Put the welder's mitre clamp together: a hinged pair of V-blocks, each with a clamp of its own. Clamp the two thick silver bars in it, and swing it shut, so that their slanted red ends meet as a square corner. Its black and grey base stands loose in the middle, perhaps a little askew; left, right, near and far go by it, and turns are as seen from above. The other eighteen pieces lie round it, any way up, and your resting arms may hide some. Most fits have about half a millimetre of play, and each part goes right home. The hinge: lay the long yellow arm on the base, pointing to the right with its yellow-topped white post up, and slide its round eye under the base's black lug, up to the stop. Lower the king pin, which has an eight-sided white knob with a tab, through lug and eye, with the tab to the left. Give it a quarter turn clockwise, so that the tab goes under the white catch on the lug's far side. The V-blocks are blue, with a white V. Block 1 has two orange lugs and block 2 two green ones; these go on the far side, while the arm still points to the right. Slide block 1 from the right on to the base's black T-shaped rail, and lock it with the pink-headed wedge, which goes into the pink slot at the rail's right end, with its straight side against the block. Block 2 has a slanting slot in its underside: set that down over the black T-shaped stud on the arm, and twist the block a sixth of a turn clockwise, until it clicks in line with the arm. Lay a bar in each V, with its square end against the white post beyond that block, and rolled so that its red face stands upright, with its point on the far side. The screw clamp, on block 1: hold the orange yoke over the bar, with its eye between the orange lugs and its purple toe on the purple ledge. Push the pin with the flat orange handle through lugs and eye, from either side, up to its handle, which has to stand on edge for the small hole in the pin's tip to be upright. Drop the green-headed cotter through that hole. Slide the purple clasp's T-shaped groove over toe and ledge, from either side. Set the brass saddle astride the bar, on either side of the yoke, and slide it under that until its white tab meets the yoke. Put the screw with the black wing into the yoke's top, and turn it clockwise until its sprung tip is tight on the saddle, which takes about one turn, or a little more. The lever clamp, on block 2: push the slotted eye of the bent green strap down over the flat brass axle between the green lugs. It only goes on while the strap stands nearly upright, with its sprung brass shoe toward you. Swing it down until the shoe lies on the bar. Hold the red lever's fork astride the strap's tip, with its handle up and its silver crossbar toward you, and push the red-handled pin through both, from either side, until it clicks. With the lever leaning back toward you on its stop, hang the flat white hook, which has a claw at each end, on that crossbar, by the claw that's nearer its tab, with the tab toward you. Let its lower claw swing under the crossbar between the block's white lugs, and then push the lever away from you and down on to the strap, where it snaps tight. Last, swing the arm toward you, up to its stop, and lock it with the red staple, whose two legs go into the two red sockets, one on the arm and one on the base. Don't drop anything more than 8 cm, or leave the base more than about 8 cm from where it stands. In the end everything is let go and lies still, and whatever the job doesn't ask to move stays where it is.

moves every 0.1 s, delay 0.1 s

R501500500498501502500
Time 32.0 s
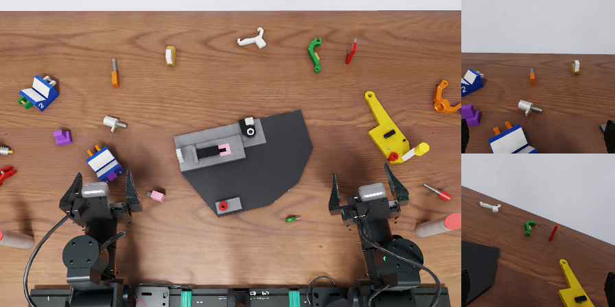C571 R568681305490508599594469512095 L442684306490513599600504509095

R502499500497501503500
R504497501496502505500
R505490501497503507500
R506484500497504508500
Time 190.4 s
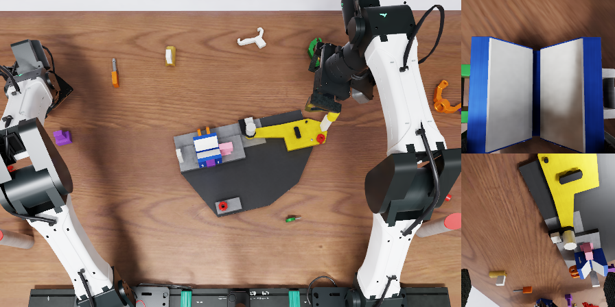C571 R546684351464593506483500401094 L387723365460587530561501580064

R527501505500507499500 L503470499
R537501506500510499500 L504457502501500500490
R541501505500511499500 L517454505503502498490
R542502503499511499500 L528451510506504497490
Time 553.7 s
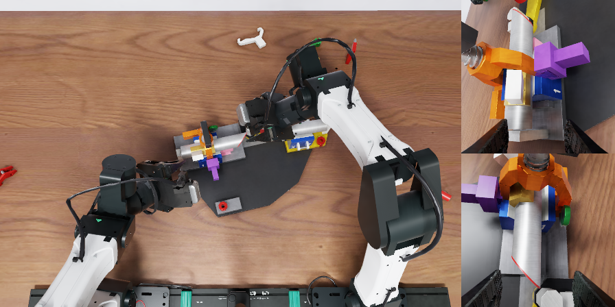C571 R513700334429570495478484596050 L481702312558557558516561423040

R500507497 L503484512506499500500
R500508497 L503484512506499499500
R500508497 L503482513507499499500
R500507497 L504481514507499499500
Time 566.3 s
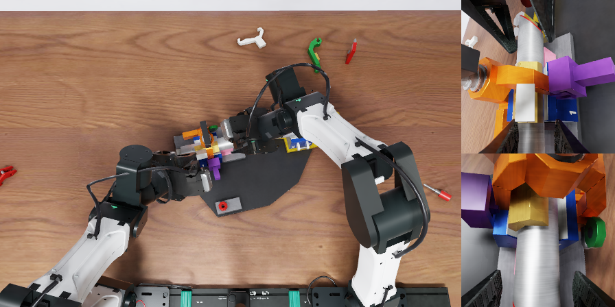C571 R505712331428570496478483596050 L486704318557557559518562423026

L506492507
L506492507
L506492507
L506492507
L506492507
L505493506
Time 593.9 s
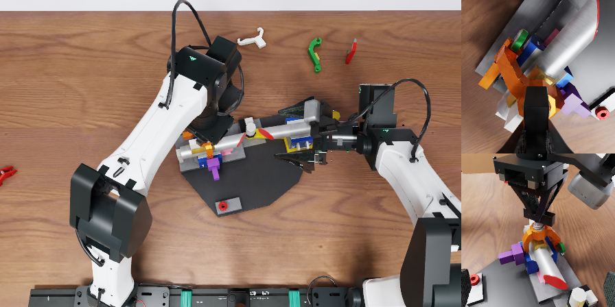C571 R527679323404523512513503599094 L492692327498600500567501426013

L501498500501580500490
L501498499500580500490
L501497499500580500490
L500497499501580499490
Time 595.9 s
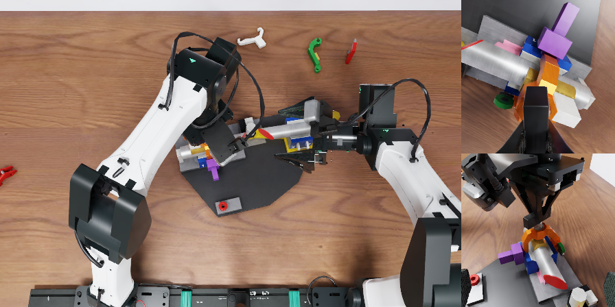C571 R527679323404523512513503599094 L491693327499600500421499438013

L501497498
L501497499
L500497499
L500497499
L501497499
L501497498
L501496499
L501497499
L501497499
L501497499
L501497499
L500498499
L501500500500501498490
L501500500500500498540
L501500499500500498540
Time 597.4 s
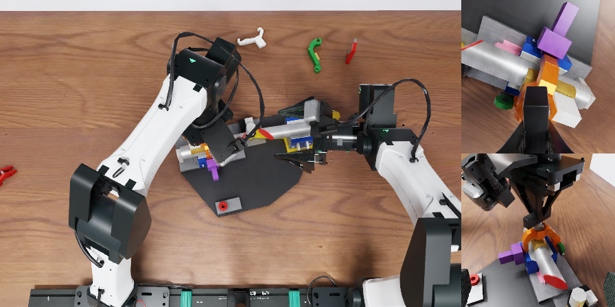C571 R527679323404523512513503599094 L491693327499600501421499439025

L502500498500500498540
L502501498500500498523
L502501499499500498515
L502501498
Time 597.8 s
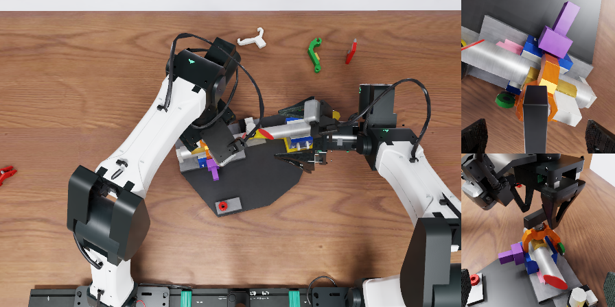C571 R527679323404523512513503599094 L491693327499600502421500439073

L502501499
L502501499
L502501499
L503500498
L503498497
L503498498499478499500
L503498499499455498500
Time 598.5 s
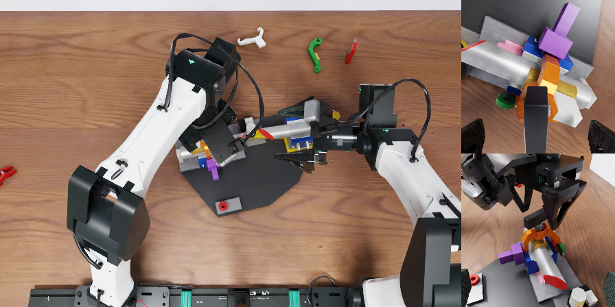C571 R527679323404523512513503599094 L491693327500600501422501437073

L502498500500436498500
L502498500500426498500
L502498500500422498500
L502498501499419498500
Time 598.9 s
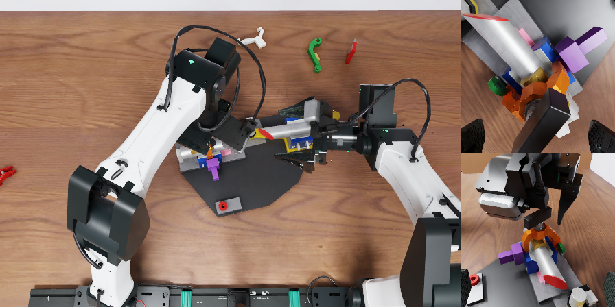C571 R527679323404523512513503599094 L492693327499600502475502403073

L501498501499418498500
L502498501499418498500
L503498501500418498500
L503498501500417498500
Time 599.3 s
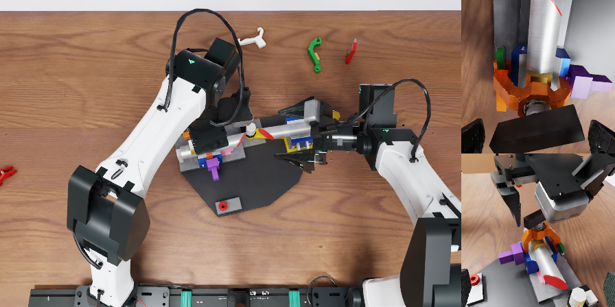C571 R527679323404523512513503599094 L492693327499600501549502413073

L502498502499417498500
L502498502499417498500
L503498502499417498500
L502498503500417499500
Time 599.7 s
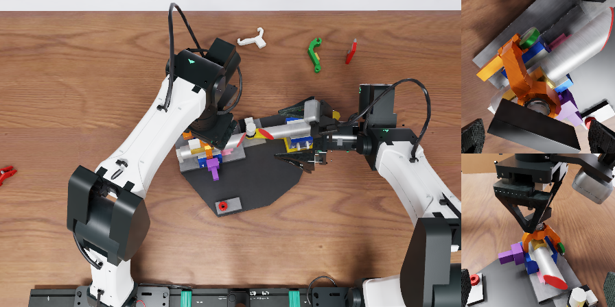C571 R527679323404523512513503599094 L492693327499600500593501464073

L502498503500417499500
L501498503500417499500
L501499503500439499500
L501499503500462499500
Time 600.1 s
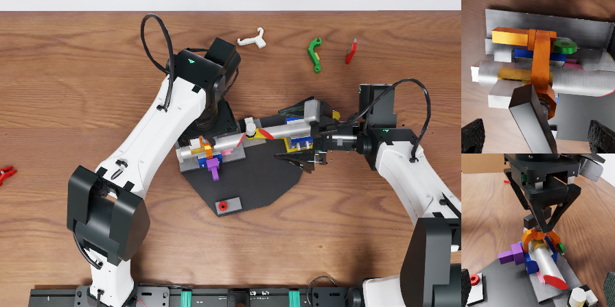C571 R527679323404523512513503599094 L492692327499600500589501546073

L501499503500480500500
L501499503500489500500
L501499503500493500500
L501499503500495500500
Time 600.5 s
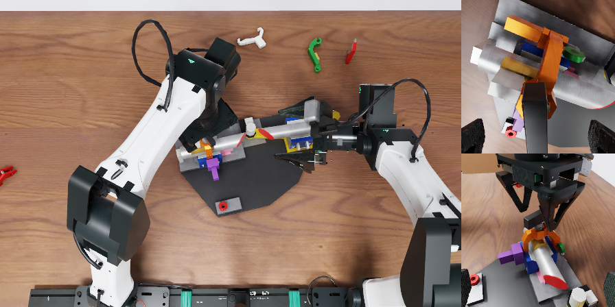C571 R527679323404523512513503599094 L492692327500600499581501558073

L501499503500496500500
L501499503500497500500
L501499503
L501499503
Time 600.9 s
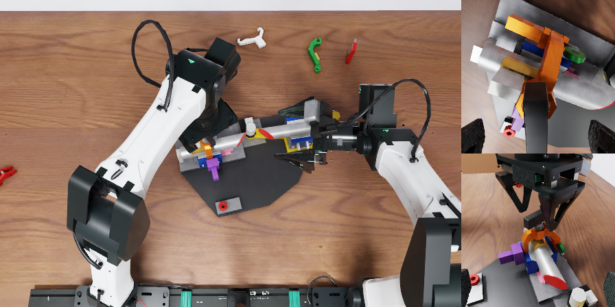C571 R527679323404523512513503599094 L492692327500600499581501559073

L501499503
L500499503
L500500503
L500502502
L500502502
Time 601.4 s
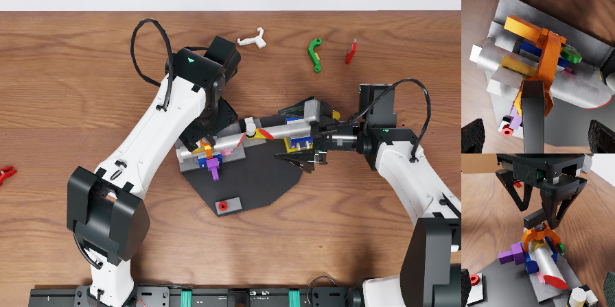C571 R527679323404523512513503599094 L492691327500600500580500560073

L499503501
L499503501
L499504501
L499504501
L499504501
L499504501
L499504501
L499503501
L499503501
L499503501
L499504501
L500504501
L499503501
L499503501
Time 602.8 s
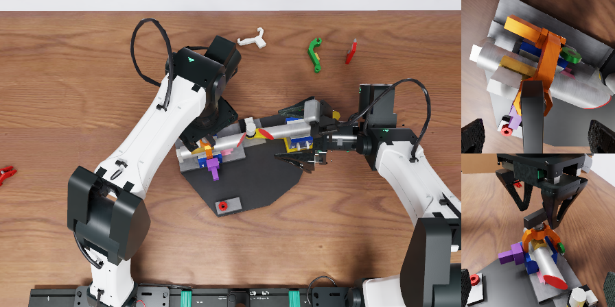C571 R527679323404523512513503599094 L492692328500600500580500560073

L499502501
L500502501
L499502501
L499502501
L499502500
L499502500
L499502500
L499502501
L499502501
L499502501
L499502501
L499502501
L499502501
L499502501
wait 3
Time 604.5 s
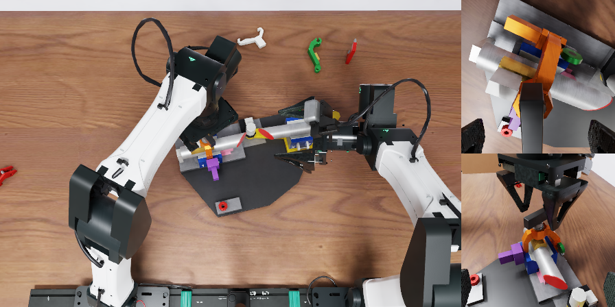C571 R527679323404523512513503599094 L492692328500600499579501561073

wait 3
L499500500
L498501499500499500500
L498501499500499500460
L498501498500499501460
L498501498499499501460
L499501498500499501466
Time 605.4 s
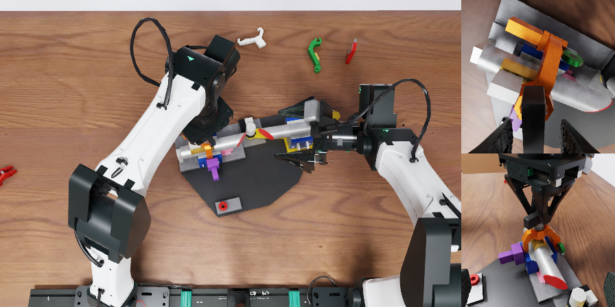C571 R527679323404523512513503599094 L492692328500600499579501561022

L499501499500499500478
L499501499500500500488
L499501498500500501488
L499501498500500501488
L499501498500521501490
L500501499500542501490
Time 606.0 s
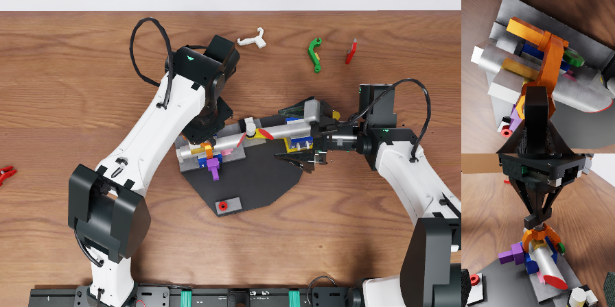C571 R527679323404523512513503599094 L492692328500600499580501560013

L500501499500559501490
L501501499501569501490
L501501500501573501490
L501502499501576501490
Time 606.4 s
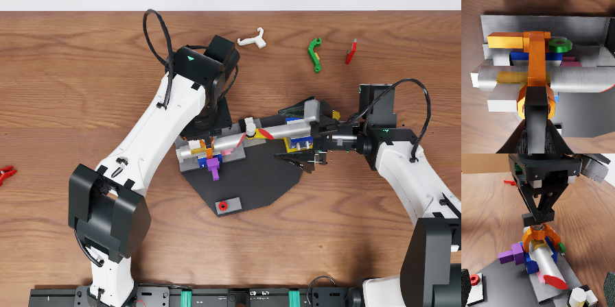C571 R527679323404523512513503599094 L492692328500600499600501506013

L501502498501577501490
L501502498501577501490
L501502498501577501490
L501502498501578501490
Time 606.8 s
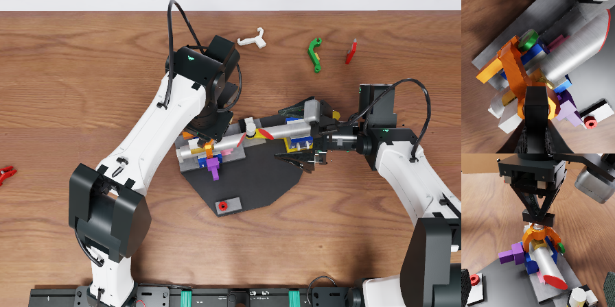C571 R527679323404523512513503599094 L492692328500600500579500439013

L501502498501578501490
L502502497501578501490
L502502497501578501490
L502502497501578501490
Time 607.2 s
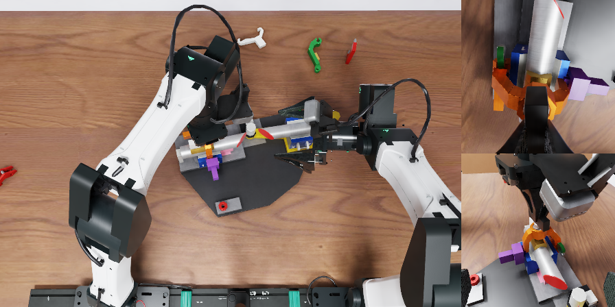C571 R527679323404523512513503599094 L492693327500600500519500402013

L502502497502579501490
L502502497502579501490
L502502497501566500490
L502502497501552500490
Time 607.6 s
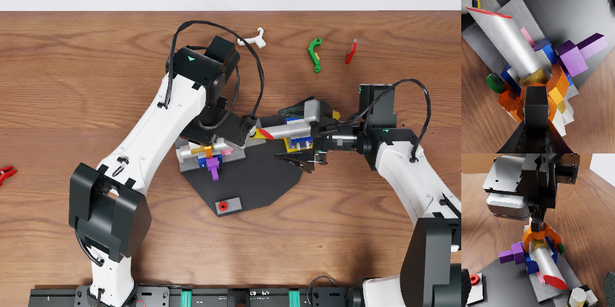C571 R527679323404523512513503599094 L491693327500600500451499413013

L502502497501542500490
L501502496501536500490
L502502496501526500490
L502502496501517500490
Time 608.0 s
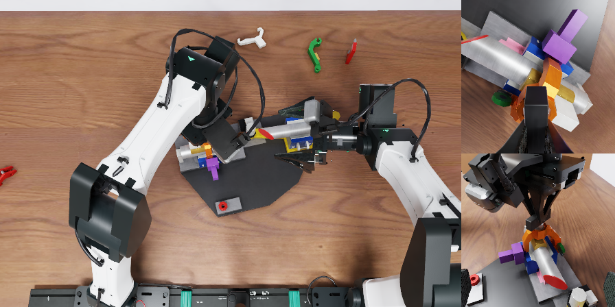C571 R527679323404523512513503599094 L491693327500600499424500435013

L501502496501510500490
L501502496501507500490
L501502496501505500490
L502502496501505500490
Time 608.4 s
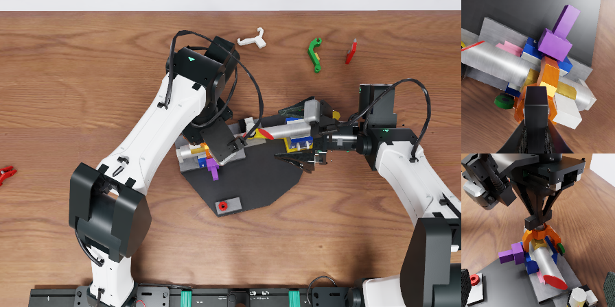C571 R527679323404523512513503599094 L491693327500600499421500439013

L501502496501504500490
L501502496501504500490
L501502496501503500490
L501502496501503500490
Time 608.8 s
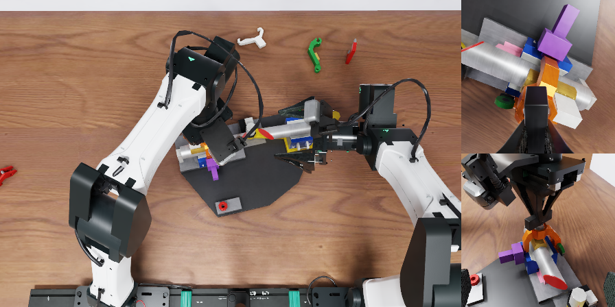C571 R527679323404523512513503599094 L491693327500600499420500439013

L501502496501503500490
L501502496501503500490
L501502496501503500490
L501502496
L500502497
L500501498
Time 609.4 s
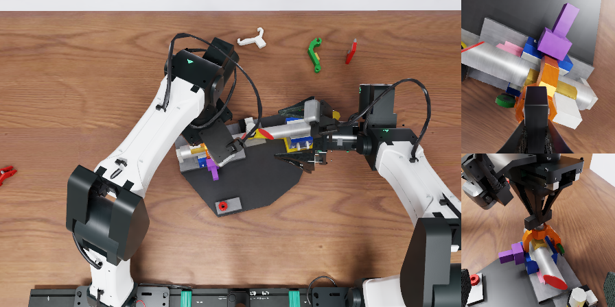C571 R527679323404523512513503599094 L491693327501600501420501440012

L500501497
L500498497499499500490
L499494497500497500490
L499494498500497500540
L500494498500497500540
L501494499500497500540
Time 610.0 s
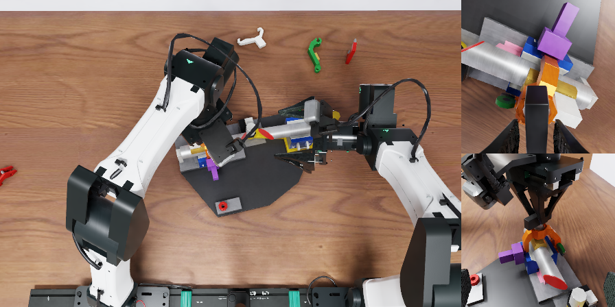C571 R527679323404523512513503599094 L491693327500600501420501440051

L501494499500497499523
L501494499500498499515
L502494499
L502494498
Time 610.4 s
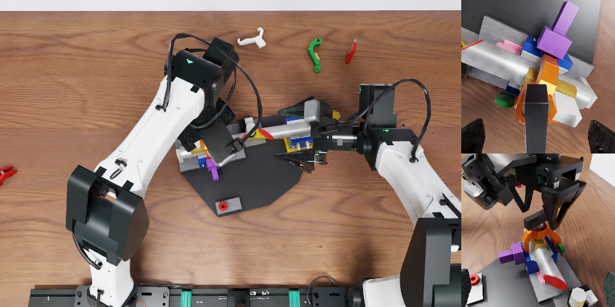C571 R527679323404523512513503599094 L491693327500600501420501440073

L502494498
L502494499
L502497499
L502500499
L502501499
L501501498499475499500
L502500498499453499500
L502499498499435499500
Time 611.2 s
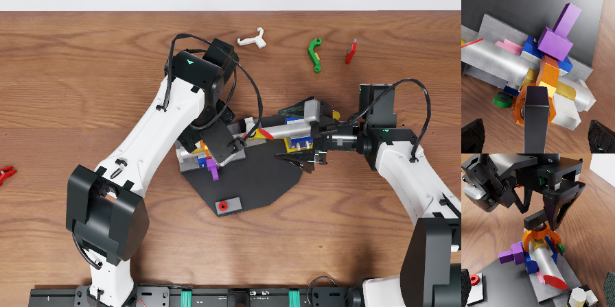C571 R527679323404523512513503599094 L491694327500600501430501428073

L502499498499426499500
L502499499499421499500
L502499499499419498500
L502499499499418498500
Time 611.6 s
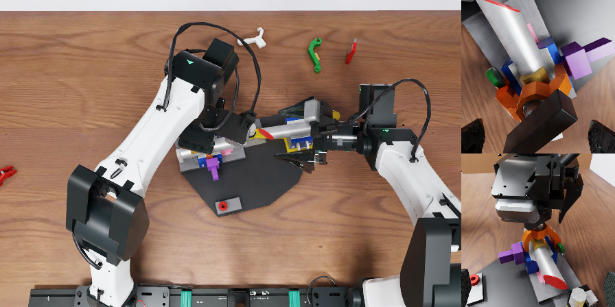C571 R527679323404523512513503599094 L491694327499600502495502400073

L502499499499418499500
L502499499499418499500
L502499499499418499500
L503499500499417499500
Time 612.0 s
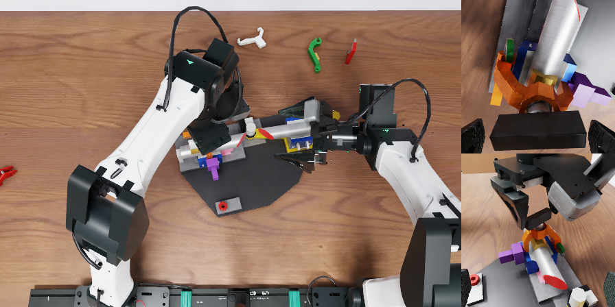C571 R527679323404523512513503599094 L491694328499600501566502425073

L503499500499417498500
L503499500499417498500
L502499500498418498500
L502499499498418498500
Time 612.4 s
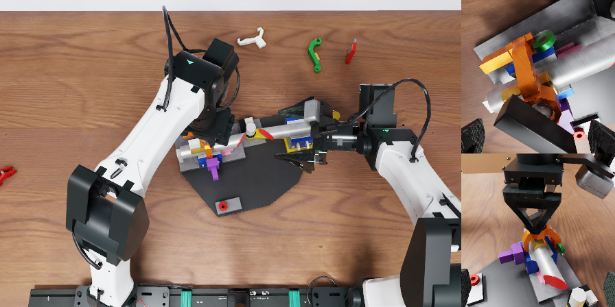C571 R527679323404523512513503599094 L491694328498600501600502494073

L503499499498417498500
L503499499498440499500
L503499500499462499500
L503499501499480499500
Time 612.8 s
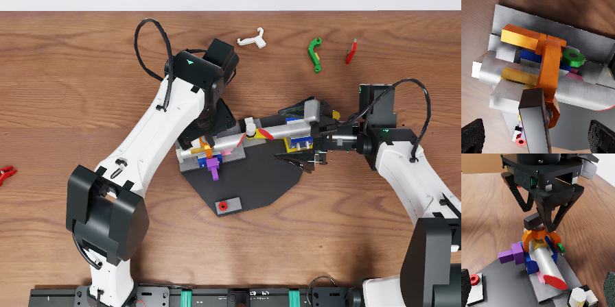C571 R527679323404523512513503599094 L491694328499600500584501554073

L503499500499489499500
L503499500499494499500
L503499500499496499500
L503499499498497499500
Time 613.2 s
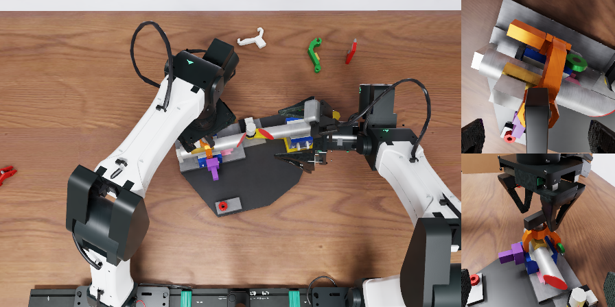C571 R527679323404523512513503599094 L491694328499600500581501559073

L503499499498497499500
L503499500
L504499500
L504499500
L503499500
L503499501
L503499501
L503499500
L504499500
L504499500
L503499500
L503499501
L503499501
L504499500
L504499500
L503499501
L503499501
L503499501
L503499500
L502499500499499500500
L502498501499499500460
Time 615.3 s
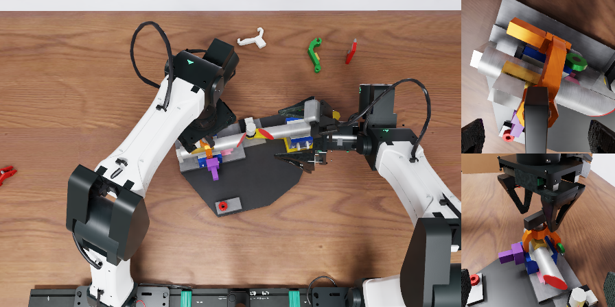C571 R527679323404523512513503599094 L491694328499600500580501560073

L502498501499499500460
L502498501500499500460
L502498501500499500466
L501498501500499500478
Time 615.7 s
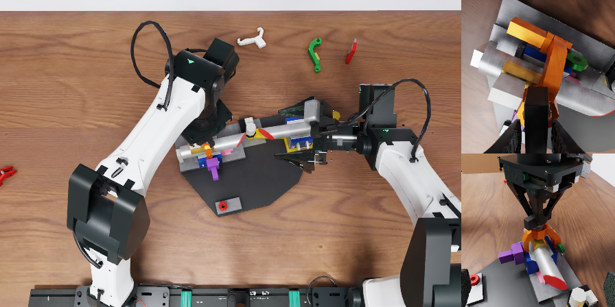C571 R527679323404523512513503599094 L491694328499600499580501560013

L501498501500499500488
L501498501500499500488
L501498501500499500488
L501498501500514500490
L502498501500529500490
L502499501500537500490
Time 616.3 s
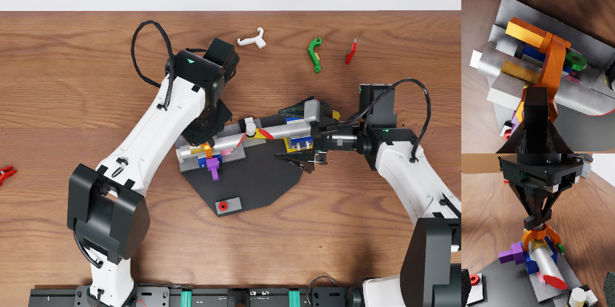C571 R527679323404523512513503599094 L491694328499600499585501553013

L501499502500540500490
L501499502500540500490
L502499501501540500490
L502498501501540500490
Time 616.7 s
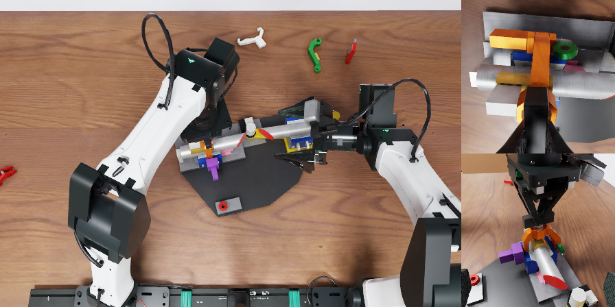C571 R527679323404523512513503599094 L491694328499600499598501520013

L501499501501540500490
L501499501501540500490
L501499500501540500490
L500499500500540500490
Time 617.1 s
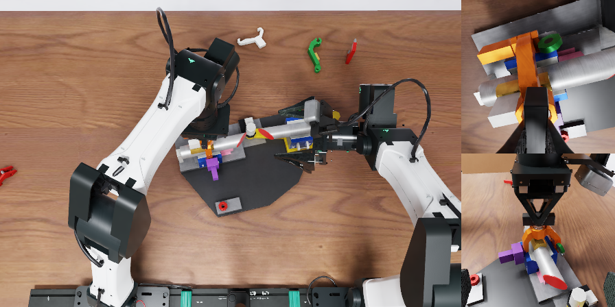C571 R527679323404523512513503599094 L491694328499600499599501484013

L501499500501540501490
L501499500501540500490
L501499500501540500490
L501499500501541500490
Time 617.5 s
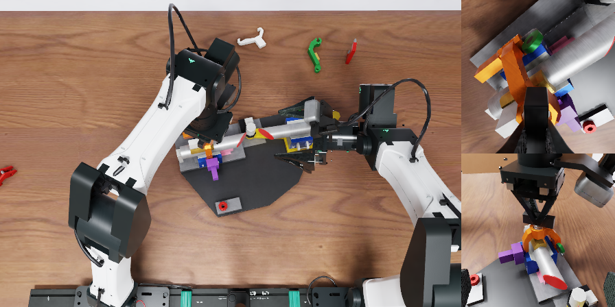C571 R527679323404523512513503599094 L492694328499600499587501450013

L501499500501541500490
L501499500501541500490
L501499500501540500490
L501499499501540500490
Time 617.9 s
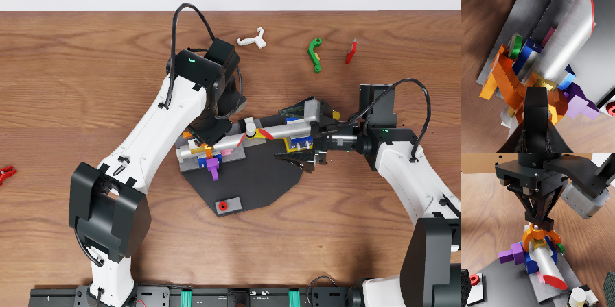C571 R527679323404523512513503599094 L492694327499600499563500423013

L501499499501540500490
L501499499501541500490
L500500500500500500490
L500500500500500500490
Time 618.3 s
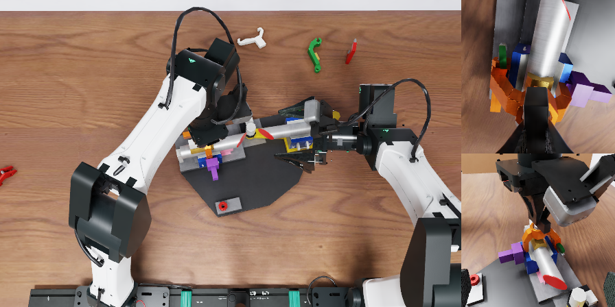C571 R527679323404523512513503599094 L492694327499600500539500408013

hold
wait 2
L500500500500503500490
L500500500500505500490
L500500500500508500490
